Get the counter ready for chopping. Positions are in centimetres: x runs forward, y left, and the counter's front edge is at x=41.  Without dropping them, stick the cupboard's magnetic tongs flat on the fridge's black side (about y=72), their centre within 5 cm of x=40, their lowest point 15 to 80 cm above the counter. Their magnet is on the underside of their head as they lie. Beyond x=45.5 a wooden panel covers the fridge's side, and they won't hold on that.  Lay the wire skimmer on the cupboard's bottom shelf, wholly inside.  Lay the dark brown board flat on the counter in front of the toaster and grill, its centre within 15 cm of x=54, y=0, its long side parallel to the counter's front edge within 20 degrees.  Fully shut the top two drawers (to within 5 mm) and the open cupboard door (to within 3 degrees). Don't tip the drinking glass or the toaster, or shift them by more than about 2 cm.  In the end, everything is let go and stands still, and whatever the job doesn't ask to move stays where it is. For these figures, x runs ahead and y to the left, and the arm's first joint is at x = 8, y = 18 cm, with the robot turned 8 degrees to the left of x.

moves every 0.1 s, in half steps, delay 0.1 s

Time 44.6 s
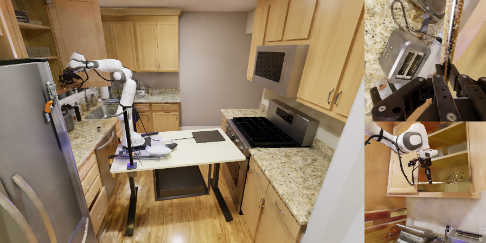C522 R215580662443582492431447451016e368551642

R301506494492520506490
R307504491492522506490
R313502489492530504490
R319502489494536504490
R333510490498538504490
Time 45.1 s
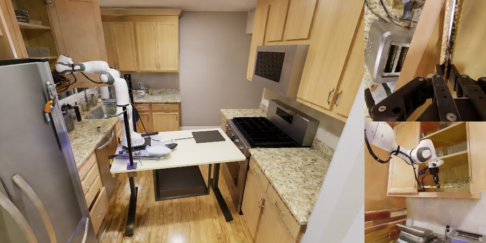C522 R186583663440580499424443467016e342554641

R347518489500536502490
R385528492500526502490
R420532496500516500490
R450528498500508500490
R468518500
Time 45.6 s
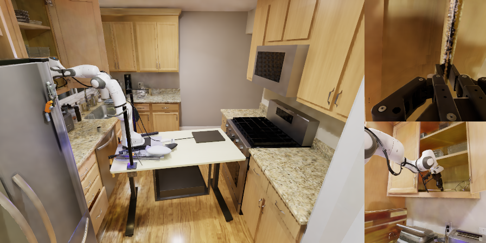C522 R170588661440580509421443480016e326562639

R476508497
R480502495
R480502495
R482504493
R482506493
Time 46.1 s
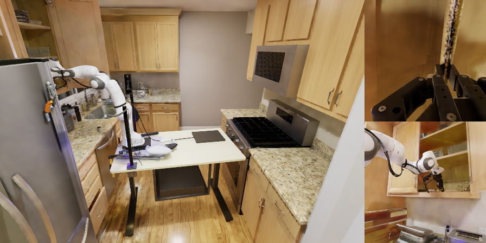C522 R168588662440579509421442481016e323563639

R482506493
R486506497
R492502498
hold
hold
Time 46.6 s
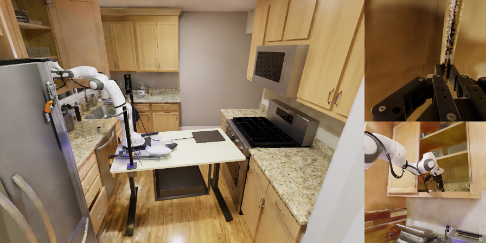C522 R166590661440579510421442480016e321564639

R504498498
R506500498
R506502498
R506502498
R506502498
R506502498
R506502498
R504502498
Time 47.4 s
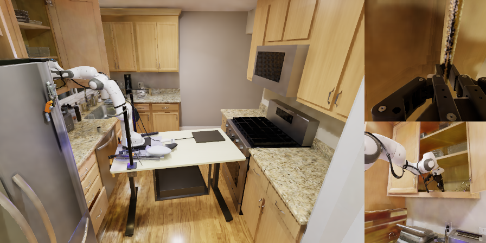C522 R166589662440579510421442480016e321564639

R504500498
hold
hold
hold
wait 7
R502502500502500500518
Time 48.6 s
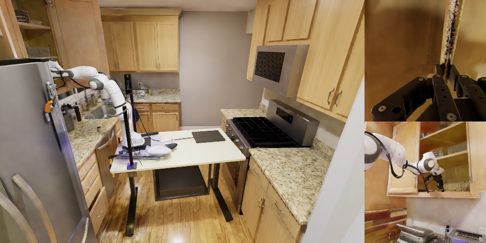C522 R166589661440579509421442481016e321564639

R502502500502500500518
R500500500502500500518
R500500500502500500509
hold
R498506500
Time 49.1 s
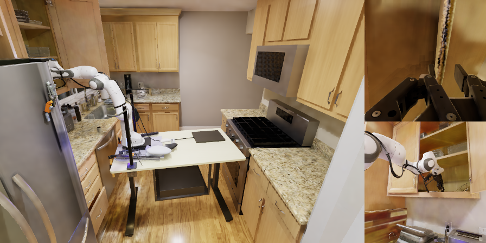C522 R166589661440579509421442481034e322564639

R498506502
R498504502
hold
R498500504
R498498504
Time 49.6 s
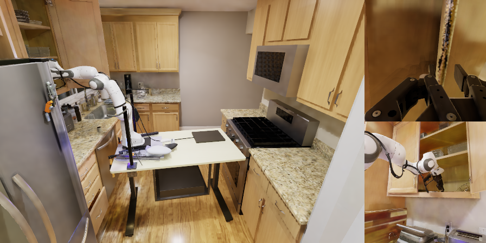C522 R167589661440580509420443480033e322564639

R498498504
hold
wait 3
R504490498
R510484498
R530462497
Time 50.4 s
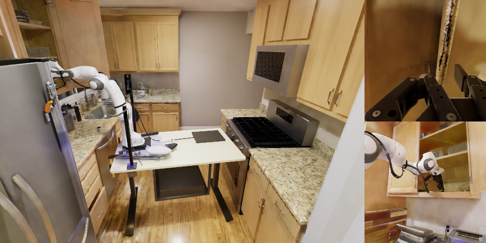C522 R167589661440580510420443480033e322564639

R550444494
R588438500
R622440504
R651450509496500494500
R667458510494500494500
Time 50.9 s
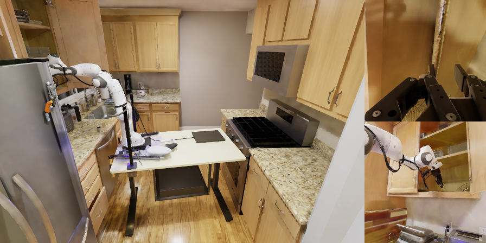C522 R175578662438578512422441479033e331559639

R673466512494500496500
R675472513
R673476518494496502500
R669478524494494506500
R664480534494492510495
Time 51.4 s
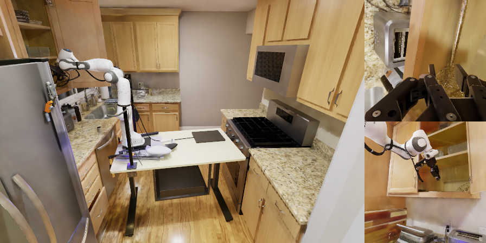C522 R203568668438578510422440480033e357551642

R658480542495490516495
R651480551495490522493
R647480553495488526500
R645480555493488528495
R643478553493486528500
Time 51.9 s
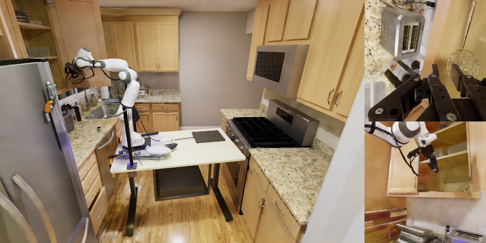C522 R230563679430571506429432479025e386553647

R641476551491486530494
R637472551492486532500
R635470551492486532494
R635466551492486532500
R633464552492486532494
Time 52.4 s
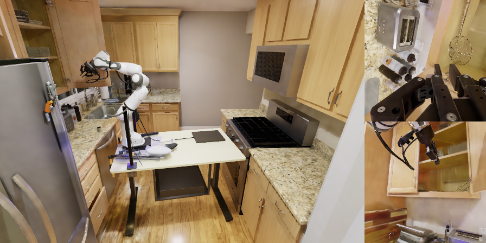C522 R255559693419559499443421477017e411564652

R633460552492484532500
R635460551492484532494
R637460551492484532500
R637458549494484532495
R639458549493484530500
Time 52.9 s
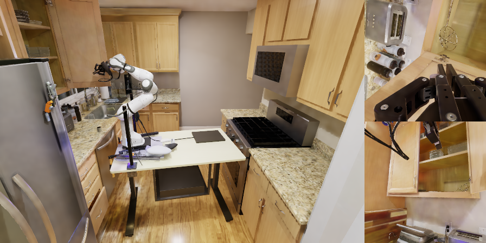C522 R282553709409541491461410478009e430582657

R639456551493484530495
R639452555493484530500
R630448572492482532495
R618448584492480534500
R583450606488476535500
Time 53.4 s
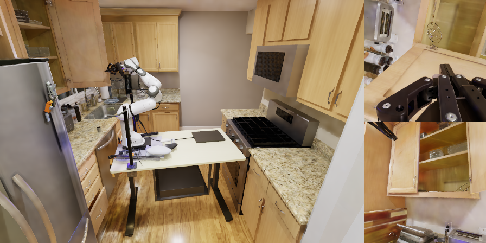C522 R303550720405526484477405480002e438597661

R552454622486472535500
R515456635484468533500
R493458643484468533500
R483456645483468531499
R485454647485470531499
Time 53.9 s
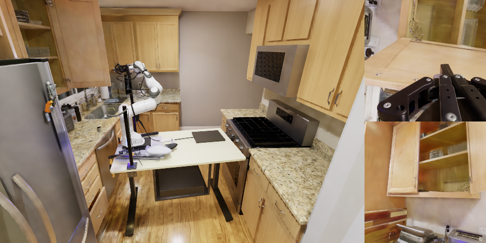C522 R309550744405507468497401488001e432607681

R479452639485470531499
R471450634485470531499
R446450583489472527499e360486595
R424448536493474522499
R426448500497480516499
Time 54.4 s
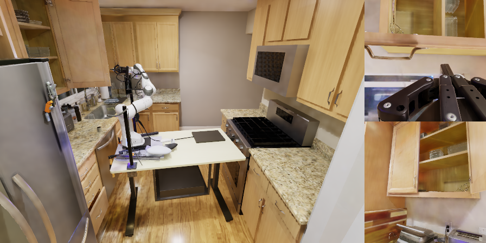C522 R296550765414488451513401501001e410611704

R439448483501486512499
R469452487502494510499
R492454496504498508499
R512456507504502506499
R523458513504506506499
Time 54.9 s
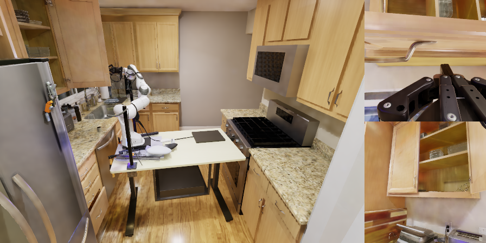C522 R280549761420483442517402505001e397611711

R527458513504506504499
R527458513504506504499
R527460511504506504499
R525460511504504504499
R520466507504504502499
R514478503
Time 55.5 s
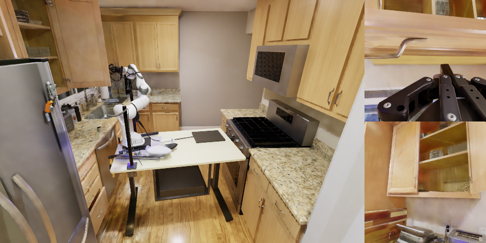C522 R282546763420481443519402505001e397610711

R508492500
hold
R500508500
R498508502
R500504500
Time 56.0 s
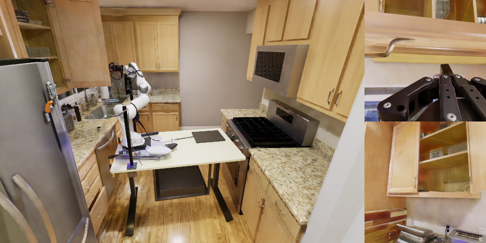C522 R283544763419484444518402502001e397606710

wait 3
R504498492
R505498484
R512498463502502502499
R519498445504504502499
R526498423508506502499
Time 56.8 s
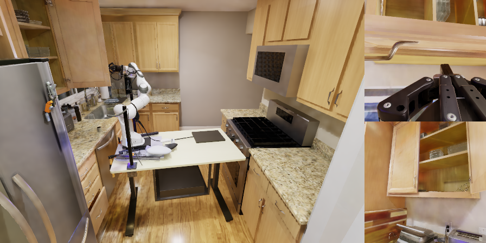C522 R284544760419484443518402502001e401606708

R531500406510508504499
R534502380516512503499
R535504356522516503499e628506412
R532504332526516503499e631502395
R527506322530518503499
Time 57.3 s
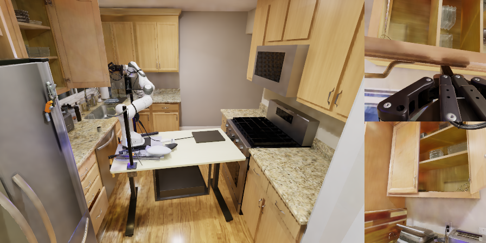C522 R288543744417490446518402491001e414606700

R515510319530520501499
R503512324532520500499
R491512326532520500499
R486510329532518502499e565496401
R478508333532518502499e552492407
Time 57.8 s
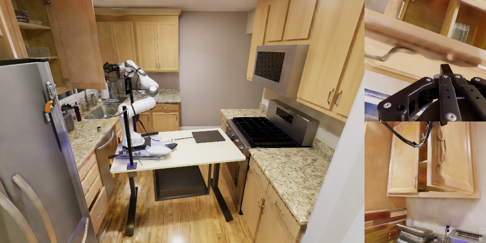C522 R289543713412502453514405471001e430602682

R470508337534518500499
R460510344534518498499
R451510350534518498499
R437510357532518496499
R425508364532520494499
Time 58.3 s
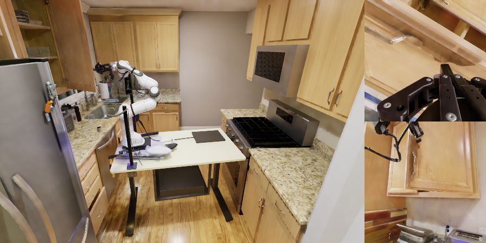C522 R281544679409513461510415449001e435596668

R414506372532520492499
R406506378532520492499
R396504389534520490499
R389502395534518490499
R379498404534518490499
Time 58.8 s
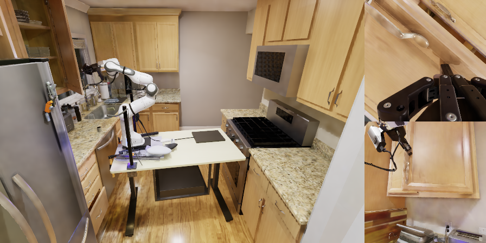C522 R267545655408523469503424435001e430584661

R371494410534518490499
R362488419534516490499
R354484425534516492499
R351480435534514492499
R351478441532512492499
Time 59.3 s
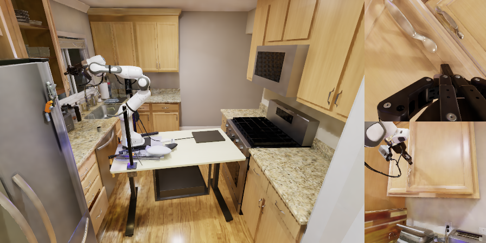C522 R245548637409536479493438422001e413565650

R361476451528510493499
R370474458526508495499
R388472467524508497499
R403472473520506497499
R419474478518506497499
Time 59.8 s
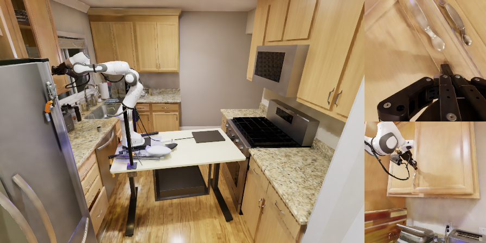C522 R220548628411545489486451414001e389553641

R429474479516504497499
R441474483514504497499
R451474484514504497499
R459474486512504499499
R465476486510504500499
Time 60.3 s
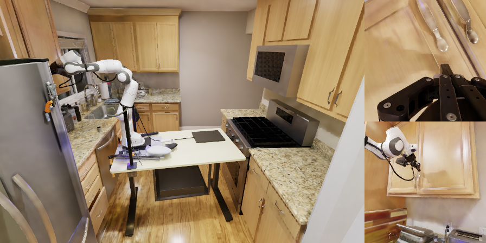C522 R208548626413549492484457411001e377550638

R471476487510502500499
R475478487510502500499
R477476489510502502499
R479478489508502502499
R483478489508502502499
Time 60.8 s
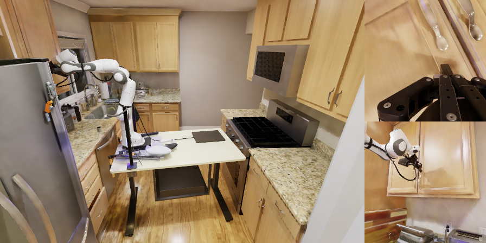C522 R203548626414551494483460410001e371550637

R485478489508502502499
R491478488508502504499
R495478488506504504499
R497478488506502504499
R499480488506502504499
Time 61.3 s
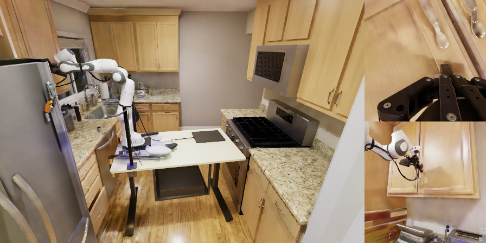C522 R201548626414551495482461410001e368550637

R499480488506502504499
R499480488506502504499
R499480486
R497484488
R497488488
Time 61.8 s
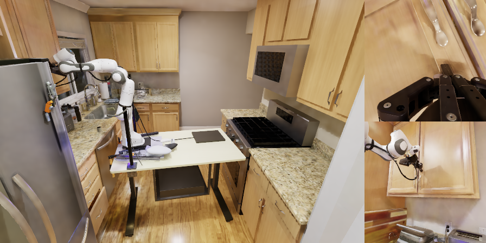C522 R201546626414551497481464409001e368550637

R498492490
R498494490
R498496490
R498496490
R509502486500496500499
R523510479502494498499
R558528465508490494499
R594548449511486487499
R627570440515482483499
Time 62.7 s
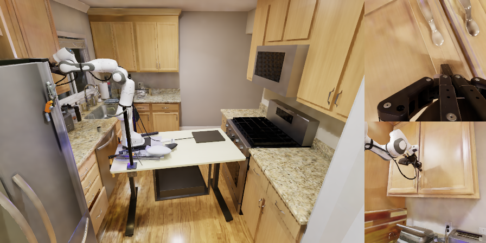C522 R203547621415552496483466408001e372550636

R649584445519480479499
R653594444521480479499
R649600439521482477499
R626606424519484477514
R606606411517486477506
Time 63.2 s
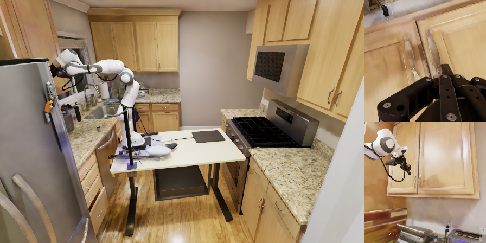C522 R224559605423563493490477403004e384551636

R577604400515488477508
R555602393513492479500
R539598390511494479509
R526594387509494480505
R518592385509494480509
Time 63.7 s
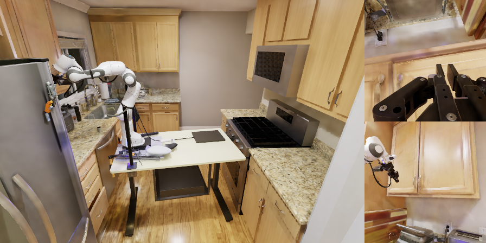C522 R234574584431572494494486401015e386552633

R512586383509496478506
R510582381509496478510
R508580379509496478505
R506578380511494477509
R504578378511494477505
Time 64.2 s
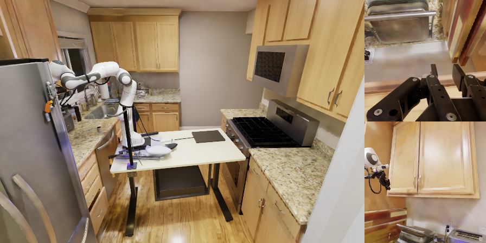C522 R237590559440580496496492400028e375551629

R498582380509494480510
R492588380509496480506
R473604399507496482507
R454618414507496482500
R431626447505498486500
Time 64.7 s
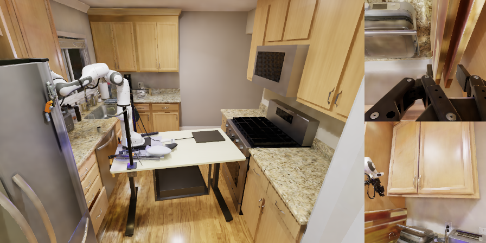C522 R236605537449586499499498400040e355552624

R418630470504498490500
R425614484504498494500
R435598487
R457568488
R475546489
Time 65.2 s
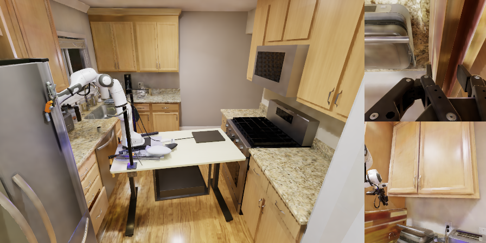C522 R221627533453588500498499400041e335559621

R492522492
R502510494
R508504496
R510504498
R510508500
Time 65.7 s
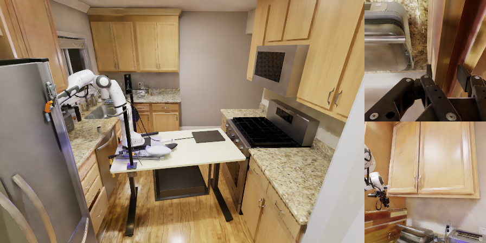C522 R218630532454589499499498400041e331561620

R508508502
R508508502
R508506504
R506504506
R504502506
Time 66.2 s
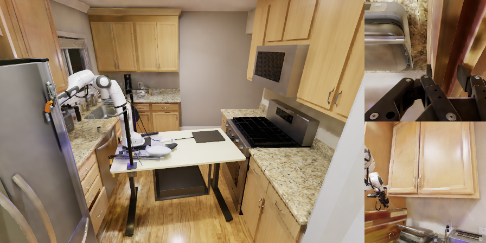C522 R219631531453588500499500400041e331561619

R504500508
R504496506
R504496506
R504494504
R502496504
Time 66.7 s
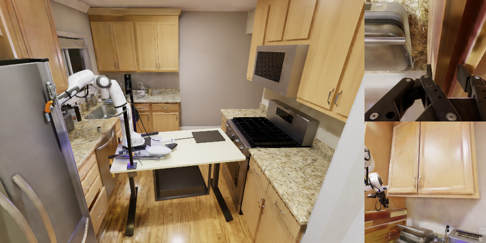C522 R219631532453588500500500400041e331561619

hold
hold
hold
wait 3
R486518497497500484500
R474534495499502472500
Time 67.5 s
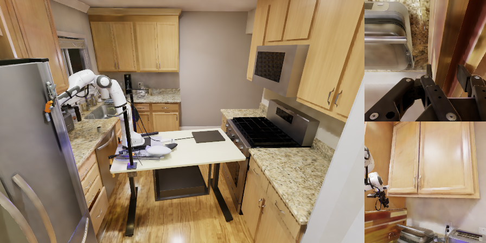C522 R219631533453588500500501400041e331561619

R466552494499502470500
R461558488497502476500
R467560482497502480500
R479544481497502484500
R487534483497500488500
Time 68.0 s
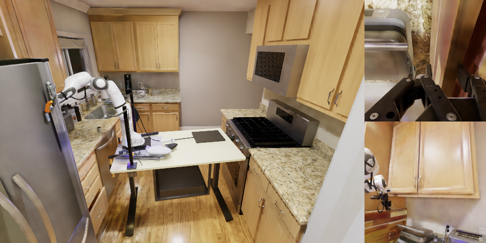C522 R213638534462592500500500400041e325565618

R493538486500500490500
R495544486500502490500
R493550486500502490500
R491556486500502490500
R489560489500502490500
R490566491500502490500
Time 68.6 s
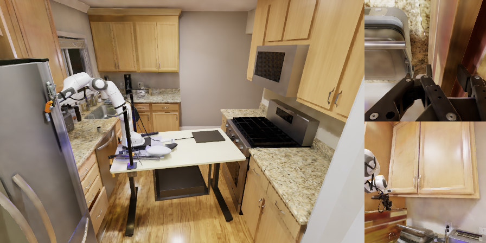C522 R213638533462592500500500400041e323566617

R490568491500502490500
R490568491502502490500
R492568492501502488500
R492568492501502488500
R492568494501502488500
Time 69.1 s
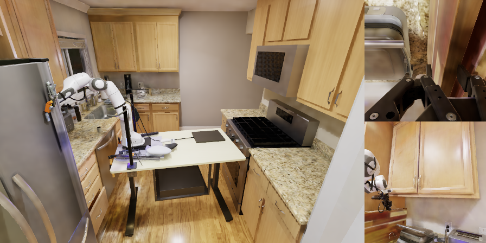C522 R212638532461592499500499400041e323566617

R494568496501502488500
R494568496501502488500
R494568496501502488500
R494568496501502488500
R494568496501502488460
R494568496501502488460
R494568498501502488462
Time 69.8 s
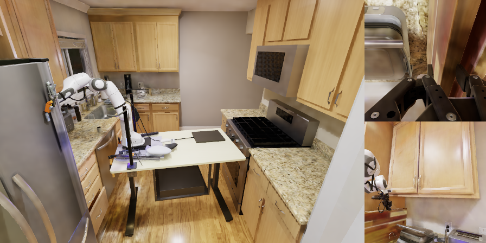C522 R212638532461592499500499400033e323567617

R496570498501502488473
R496572500503502488483
R500572498503502488493
R502570496503502488500e471526487
R504568494503502488500
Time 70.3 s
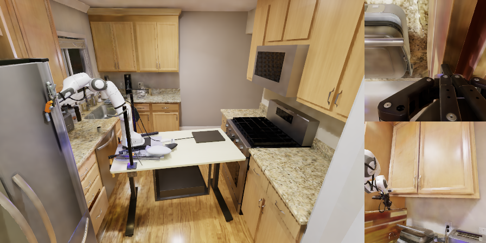C522 R211638533461592499500499400000e323567617

R504568494503502486500
R504568496503502486500
R504568496503502486500
R504568496503502488500
R504568494501502488500
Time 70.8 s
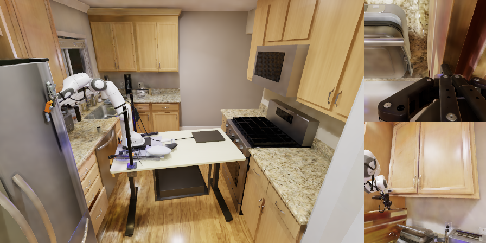C522 R211638533461592499500499400000e322567617

R504568494501502488500
R504568494501502488500
R504568494501502488500
R504568494501502488500
R504568494501502488500
R504568494501502488500
R504568494501502488500
R504568494501502488500
R504542496502502490500
R504516496502502494500
R504500494502502494517
R504484494502504496517
R506476490502502496540
R507466484502502496531
R505470484500502496527
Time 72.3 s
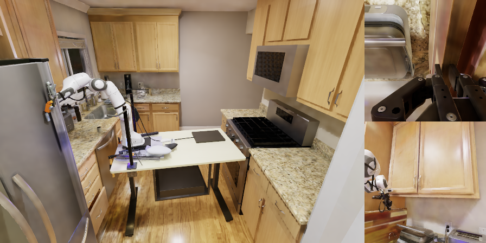C522 R211636533461592500499500400023e323567617

R503476486500502496520
R503484488500502496511
R502488490
R502490490
R502488490
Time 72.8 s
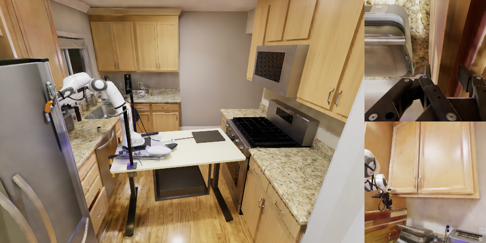C522 R211635533462592501499501400044e323567616

R502490490
R502492492
R502496494
hold
hold
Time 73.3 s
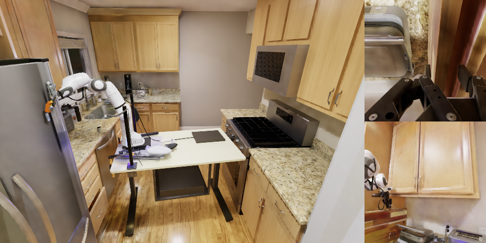C522 R212633531463593501498500400044e322568615

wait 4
R502510502
R500520502
R500530502
R500538502
R498540502
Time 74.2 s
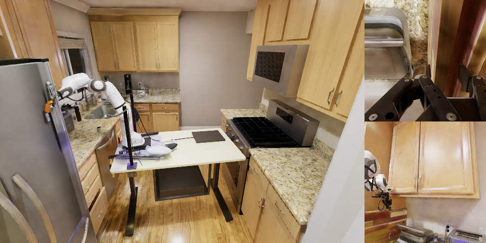C522 R212636531464593501498501400044e321569615

R496540502
R494536504498500506500
R492532506498502506500
R492526506498502506500
R490522508498502508500
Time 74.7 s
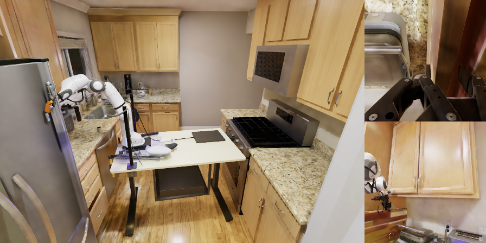C522 R212642530466594501499501400044e320570615

R490522506498502508500
R490522508498504508500
R490520508498504508500
R490514508498504508500
R490508508498502508500
